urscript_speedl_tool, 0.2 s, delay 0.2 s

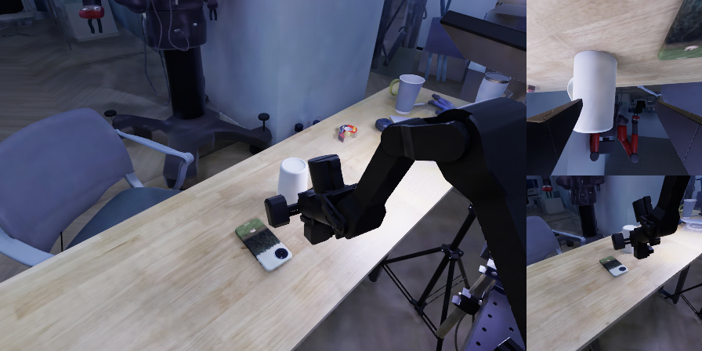R 71 501 546, -35 53 77, -92 -2 -40, 85. Camera 595, 0 62 78, 100 0 0

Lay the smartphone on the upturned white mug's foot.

speedl(in_tool([0.115, 0.160, -0.005, -0.18, 0.62, -0.22]), a=5)
rq_move(2)
